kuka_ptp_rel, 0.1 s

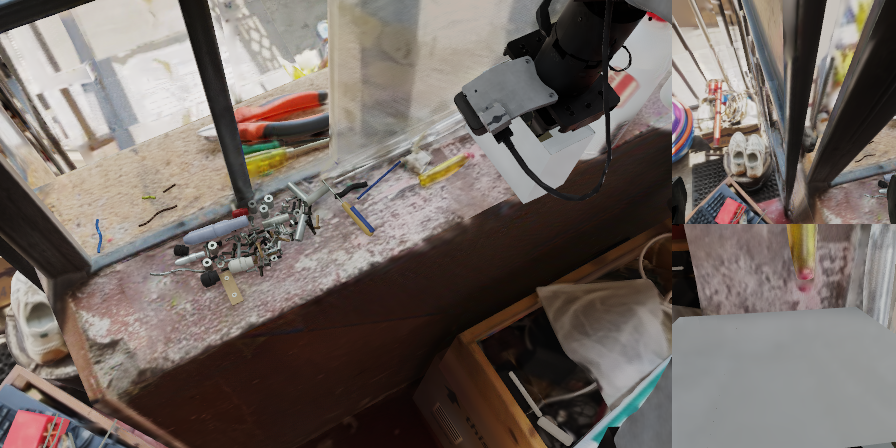R joints -10 111 86 -59 -2 -115, 382 -290 71, 10 3 -99, 96 25 11, 27. L joints 19 52 65 -48 14 9, 276 279 303, 83 2 -55, 3 -100 0, 98. Camera 40 5 616, 44 -10 -89, -23 -97 0

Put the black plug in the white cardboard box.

R: PTP_REL {A1 -0.05, A2 -0.36, A3 0.95, A4 -1.23, A5 -0.01, A6 -0.06}
R: GRIP(26.8)
L: GRIP(98.2)
